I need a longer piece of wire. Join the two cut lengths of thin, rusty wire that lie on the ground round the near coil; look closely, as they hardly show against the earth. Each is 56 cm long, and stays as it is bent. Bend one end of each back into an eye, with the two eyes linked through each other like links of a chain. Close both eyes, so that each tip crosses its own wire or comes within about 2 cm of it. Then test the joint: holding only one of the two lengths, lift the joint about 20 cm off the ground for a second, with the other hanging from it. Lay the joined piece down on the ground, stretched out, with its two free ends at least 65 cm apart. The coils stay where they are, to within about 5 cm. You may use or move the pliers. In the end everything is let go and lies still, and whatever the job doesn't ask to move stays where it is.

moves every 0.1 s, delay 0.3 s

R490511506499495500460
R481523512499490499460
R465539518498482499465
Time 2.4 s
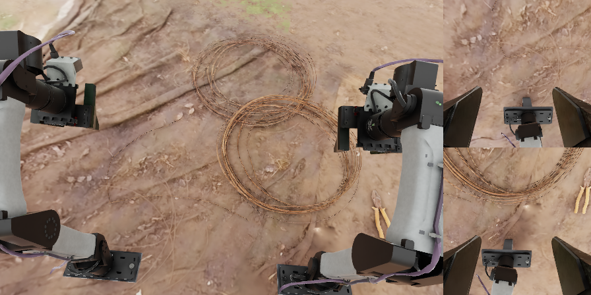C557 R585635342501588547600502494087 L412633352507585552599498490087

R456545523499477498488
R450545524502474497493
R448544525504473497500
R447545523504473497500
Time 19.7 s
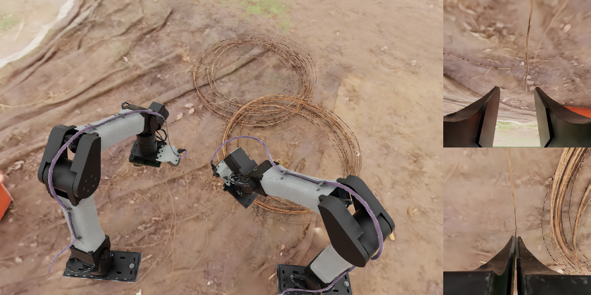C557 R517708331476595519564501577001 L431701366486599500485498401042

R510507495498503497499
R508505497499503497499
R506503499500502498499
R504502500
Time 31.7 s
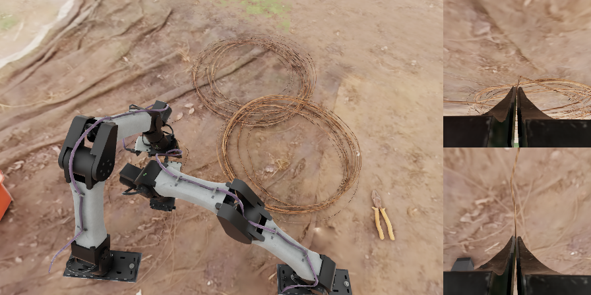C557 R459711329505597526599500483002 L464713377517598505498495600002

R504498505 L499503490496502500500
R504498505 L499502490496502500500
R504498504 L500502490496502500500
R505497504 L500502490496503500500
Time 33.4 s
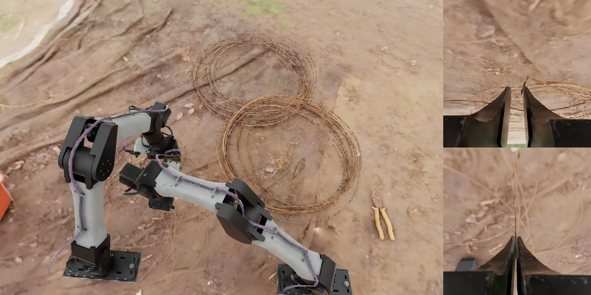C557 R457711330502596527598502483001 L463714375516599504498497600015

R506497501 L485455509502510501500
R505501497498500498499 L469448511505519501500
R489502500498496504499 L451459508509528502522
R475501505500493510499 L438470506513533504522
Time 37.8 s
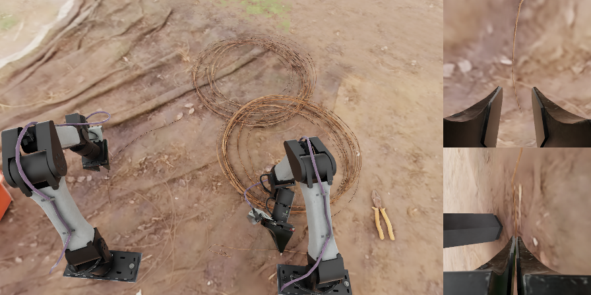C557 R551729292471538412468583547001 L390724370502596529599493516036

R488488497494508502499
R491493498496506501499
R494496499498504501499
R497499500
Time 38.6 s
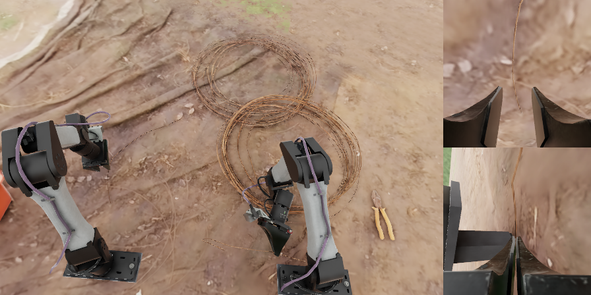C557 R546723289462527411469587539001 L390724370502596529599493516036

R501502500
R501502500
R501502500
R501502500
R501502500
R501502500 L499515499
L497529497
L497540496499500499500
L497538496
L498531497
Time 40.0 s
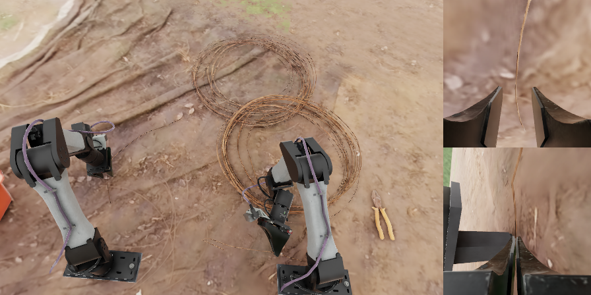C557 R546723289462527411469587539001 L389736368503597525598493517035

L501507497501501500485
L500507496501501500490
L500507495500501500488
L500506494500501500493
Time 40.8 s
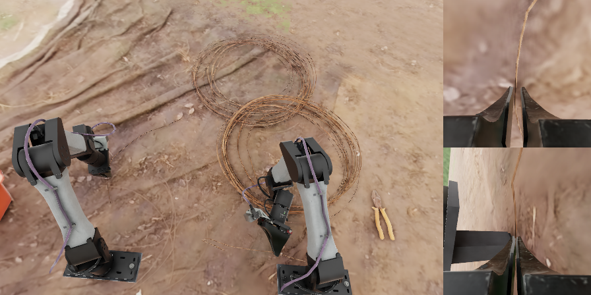C557 R546723290462527411469586540001 L390739370503596528598492516009

L499503493
L499503493
L499503493
L499503493
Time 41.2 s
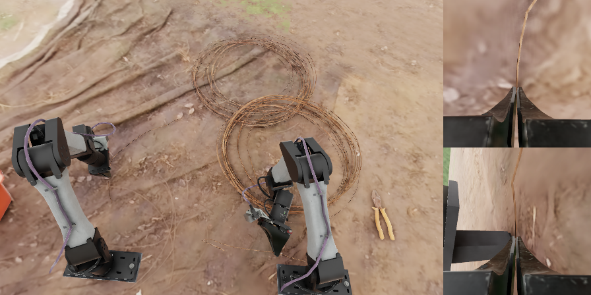C557 R546723289463527411469586540001 L390739370504596529598491515002

L500503493
L500503493
L499500493
L499497493
L499491493
L499484493
L499476493
L499468494
L499469496
L500475498
L500482498
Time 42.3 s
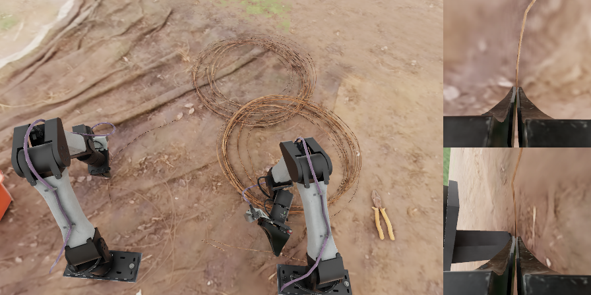C557 R546723289463527411469586540001 L390738370503596528598492516002

L500485497
L500484499
L500484499
L500486501
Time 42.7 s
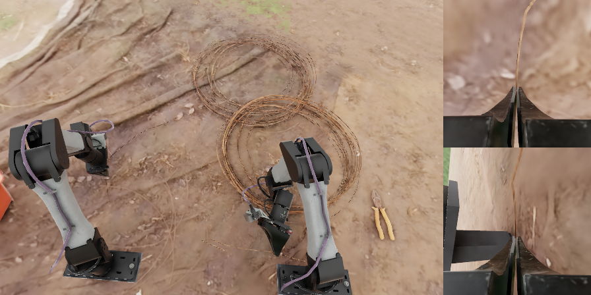C557 R546723289463527411469586540001 L389735369502596528598493516002

L500490501
L500496500
hold
hold
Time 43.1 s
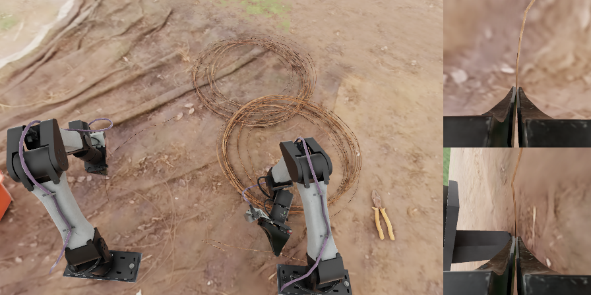C557 R546723289463527411469586540001 L389731369502596528598493516002

hold
hold
hold
L504490489496502498500
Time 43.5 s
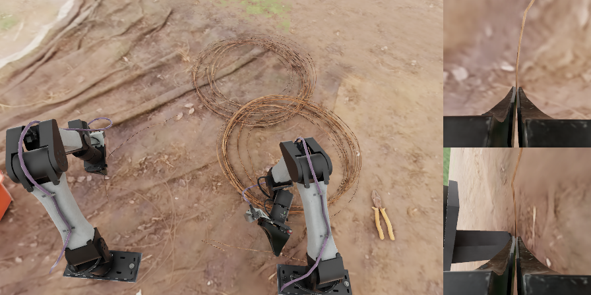C557 R546723289463527411469586540001 L389731369502596528598493516002

L508479478490503496500
L508457486493509498500
L506440500497513500500
L510438516502520502500
L517444522503526503500
L526461519500530502500
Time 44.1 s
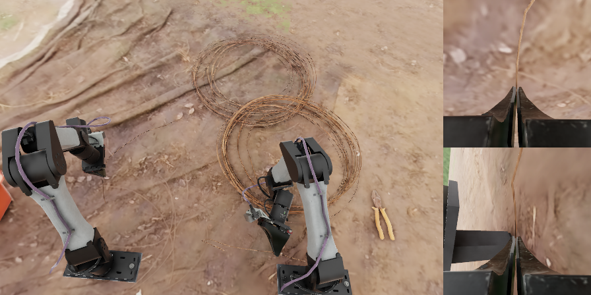C557 R546723289463527411469586540001 L390724365504598522599493512002

L530473514497531502500
L529479513497531501500
L529483513498531501500
L530487514498531501500
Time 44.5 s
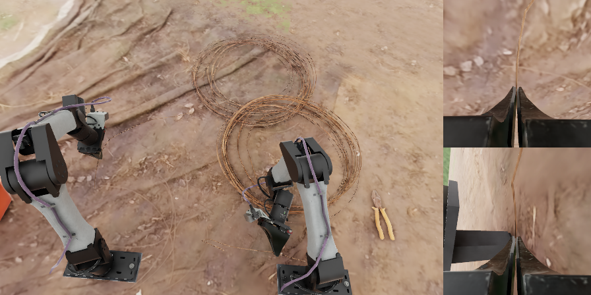C557 R546723289463527411469586540001 L393706373505596526599498489002

L532491513498531500500
L533493513498532500500
L534496512497532499500
L535499511497532499500
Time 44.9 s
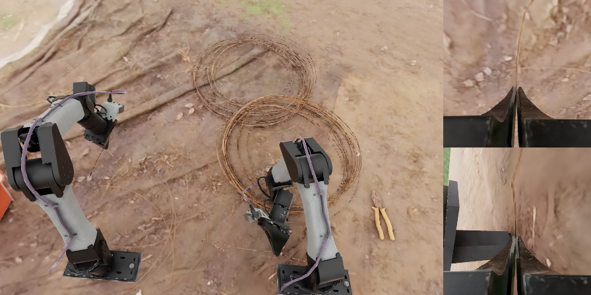C557 R546723289463527411469586540001 L400697379507596526592504460002

L536499511497532499500
L536499510497532499500
L537498510497532499500
L537499509498532499500
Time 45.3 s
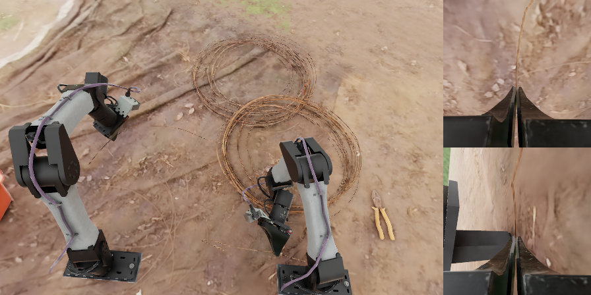C557 R546723289463527411469586540001 L409691384511596525575508434002

L537499507497532499500
L538499506497532499500
L538499506498532498500
L539500505498532498500
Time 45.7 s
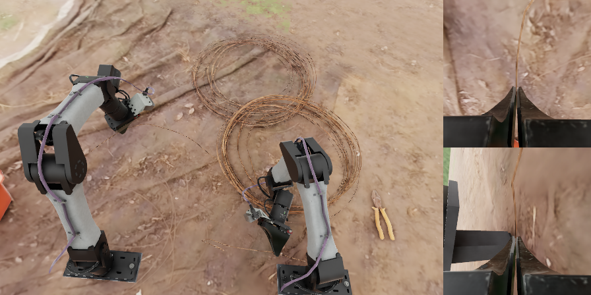C557 R546723289463527411469586540001 L418686388515596523551512415002

L540500503497532498500
L540500504497531498500
L540500504498530497500
L537502503497527497500
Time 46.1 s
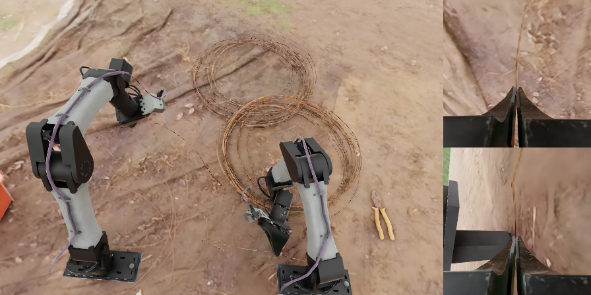C557 R546723289463527411469586540001 L427681391519596521523516404002

L534504502497523497500
L529506502497518497500
L525509501497514497500
L519511500496509497500
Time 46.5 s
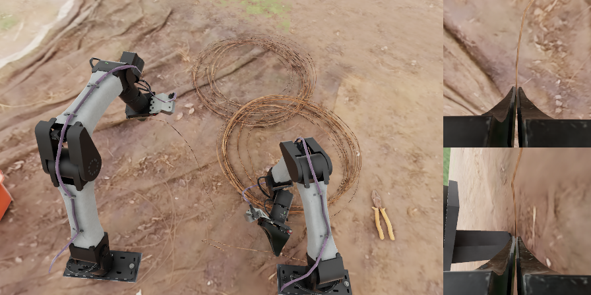C557 R546723289463527411469586540001 L437676394524595518496519402002

L515513500495506497500
L512515499495504497500
L512515499495503497500
L512515499495502497500
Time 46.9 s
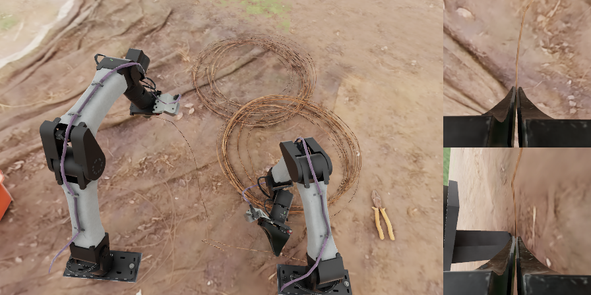C557 R546723289463527411469586540001 L441674395525595517485521404002

L512515499495502497500
L510513499495502497500
L507507499497501498500
L503501500
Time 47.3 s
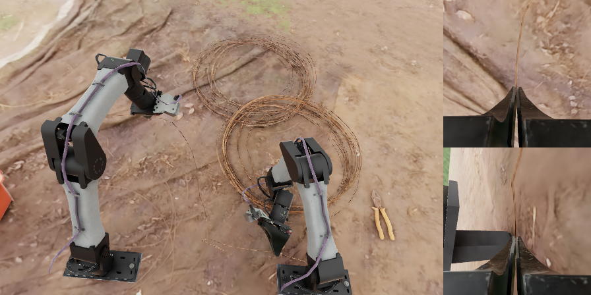C557 R546723289463527411469586540001 L442675395526595515483520403002

L501498500
L500498500
hold
hold
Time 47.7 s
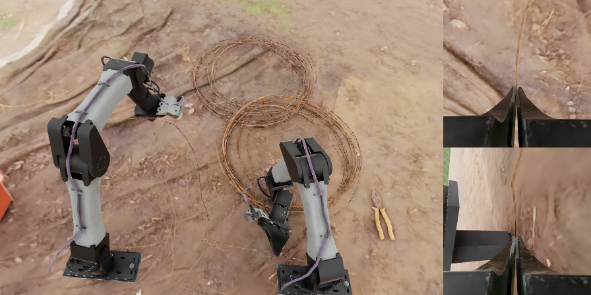C557 R546723289463527411469586540001 L444678394528595512482517403002

L510503499499502500500
L520507497499505500500
L531515493497508501500
L536524490494509501500
L525522493495506501500
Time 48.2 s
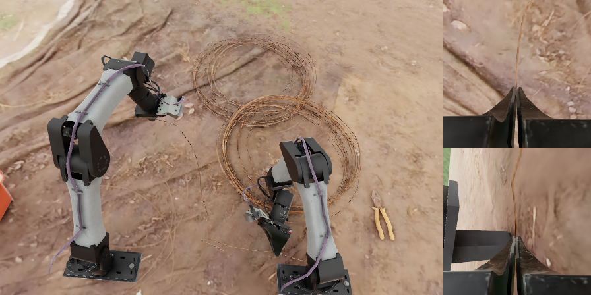C557 R546723289463527411469586540001 L445678394528595511481517403002

L519523491494505502500
L516522489494504502500
L520525485493506503500
L525530481492507503500
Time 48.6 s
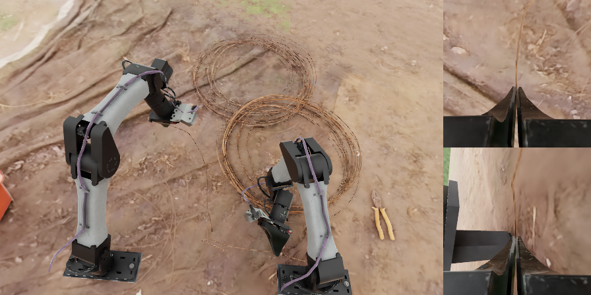C557 R546723289463527411469586540001 L456683391528596504472513405002

L531530485495506502500
L534529491498505501500
L523523497
L504520489499496499500
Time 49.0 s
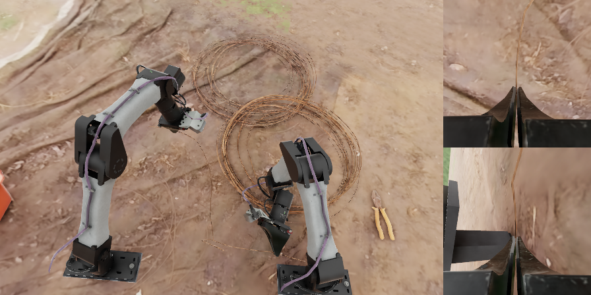C557 R546723289463527411469586540001 L464688387527596498465508407002

L485517479498491499500
L480510478499490499500
L480492482504488497500
L481483485508487495500
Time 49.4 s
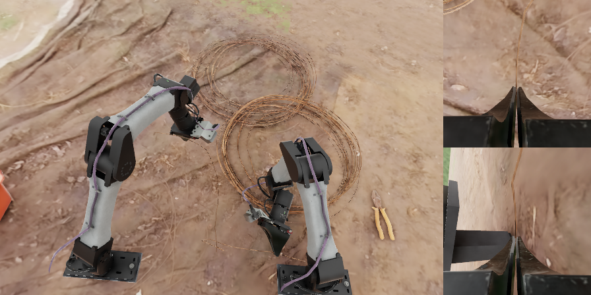C557 R546723289463527411469586540001 L472696382525596492459503409002

L479486481506487496500
L479491477504487496500
L480496475503487497500
L480498474503487497500
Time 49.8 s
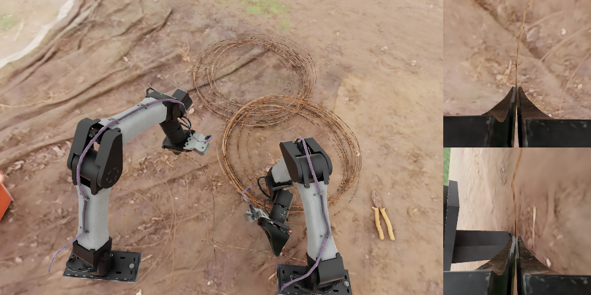C557 R546723289463527411469586540001 L464699371524596490467499406002

L482496472503487497500
L482494471503486497500
L484495472503486497500
L485495472503487497500
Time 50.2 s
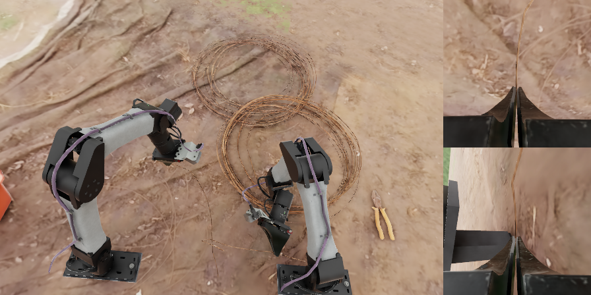C557 R546723289463527411469586540001 L458699360526596491476497403002

L487497475503489497500
L489497478503490497500
L491498482503491497500
L494498488503493497500
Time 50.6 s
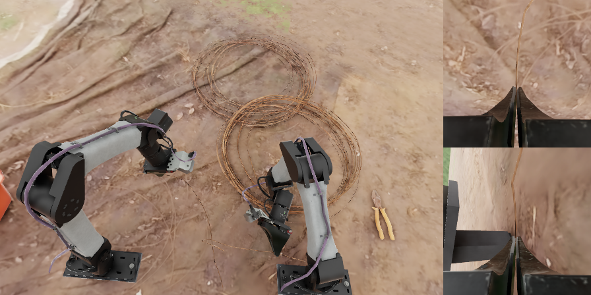C557 R546723289463527411469586540001 L453698349527596493485497401002

L495499490503494498500
L495499491503495498500
L495500491503495498500
L495499492503495498500
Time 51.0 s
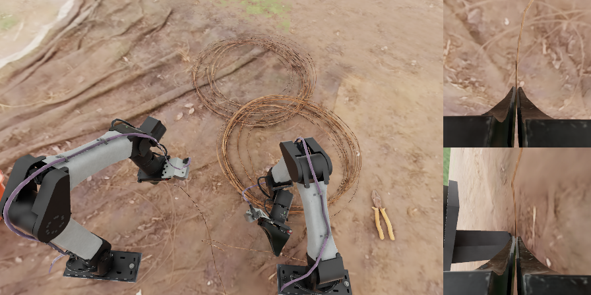C557 R546723289463527411469586540001 L450698342528596494490497400002

L495499493503496498500
L496499493503496498500
L496500493503496498500
L497500496503497498500
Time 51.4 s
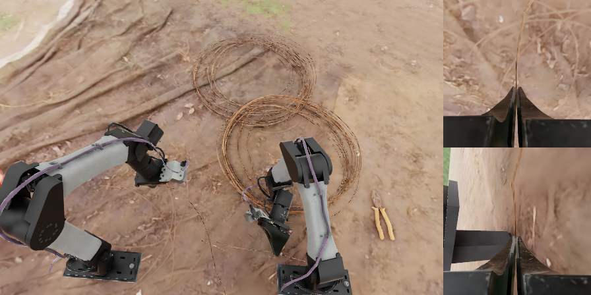C557 R546723289463527411469586540001 L448697339529596495493497400002

L498500499503497498500
L499500500503497498500
L499501500503497498500
R500500501500500500540 L499501500503497498500
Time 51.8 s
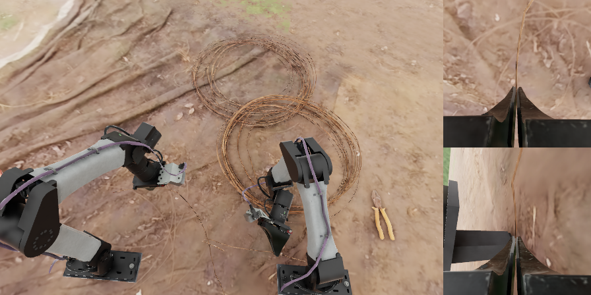C557 R546723289463527411469586540001 L448697337529596496494497400002

R500500500500500500540 L499500501503497498500
R500499500500500500537 L499499502502498499500
R500499500500500500510 L500499502
R500500500500500500506
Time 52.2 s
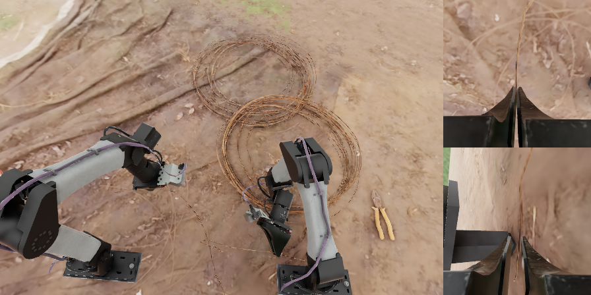C557 R546723289463527411469586540026 L447698337529596496494498400002

hold
hold
hold
R501490512502497500500
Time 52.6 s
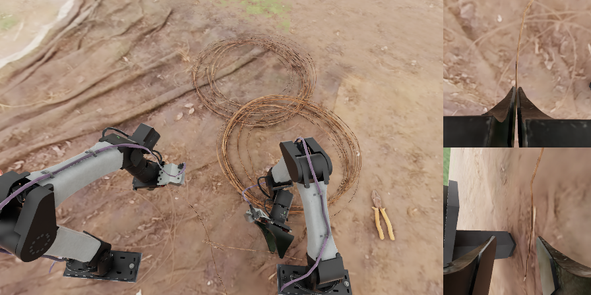C557 R546723289463527411469586540049 L448697337530595498495500400002

R502481523504495500500
R492467518511487500500
R482455507518479500500
R473446490522473501500
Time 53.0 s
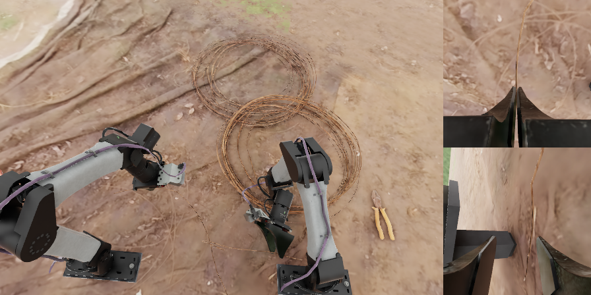C557 R546723290463527411469587539049 L448697337530595498495500400002

R470446478523472502500
R472449470521475504490
R473451469521477506490
R473449466520478510494
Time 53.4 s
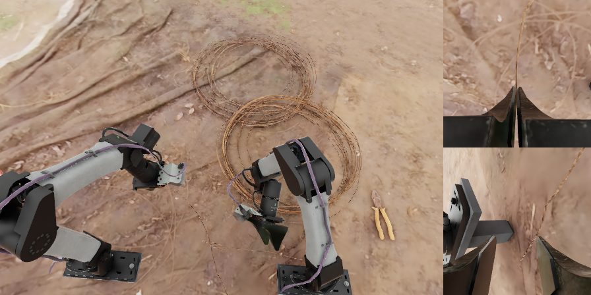C557 R540712291483545412456576547049 L448697337530595498495500400002

R474446462518478512500
R477451462516478514500
R478456466515479515500
R479468475515478516500
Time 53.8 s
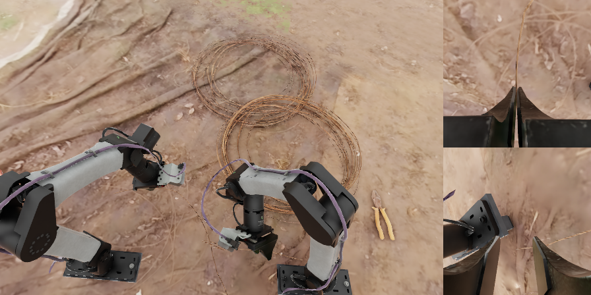C557 R532697279506564424434560545040 L448697337530595498495500400002

R480477482516477516500
R480488491518476516500
R478495496520476518500
R473500501521475521500
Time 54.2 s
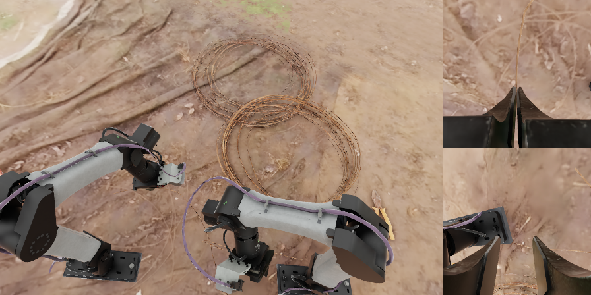C557 R527685267517576437415544530040 L448697337530595498495500400002

R465502504522474524500
R459505505522474526500
R454506505522473527500
R450506504522472529500
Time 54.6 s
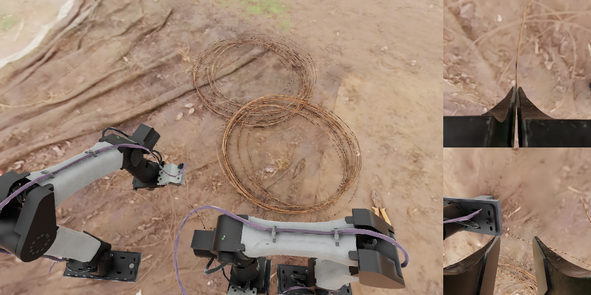C557 R527685263527586457406534509040 L448697337530595498495500400002

R448505503522471530500
R450503501520474529500
R450499499517477528500
R453496498513482526500
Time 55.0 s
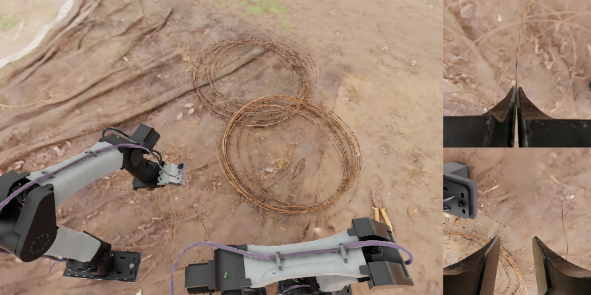C557 R522689262524596483403522485040 L448697337530595498495500400002

R457493497510485524500
R464492498506491520500
R469491498503494517500
R473491498500497515500
